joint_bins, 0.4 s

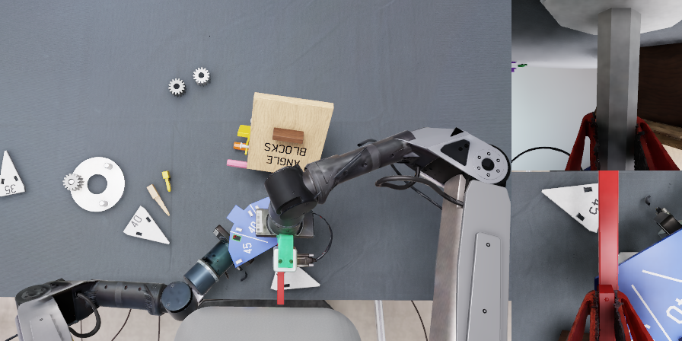R joints 35 163 -54 8 -86 -68, 247 -44 178, -31 2 -95, 3 100 1, 9. L joints 26 141 -43 -52 -54 -65, 263 12 79, 65 -68 -33, 72 69 1, 24. Camera 279 0 995, 11 1 -99, -2 -100 -1

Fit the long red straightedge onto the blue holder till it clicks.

128 128 128 128 128 128 0 128 128 128 128 128 127 0
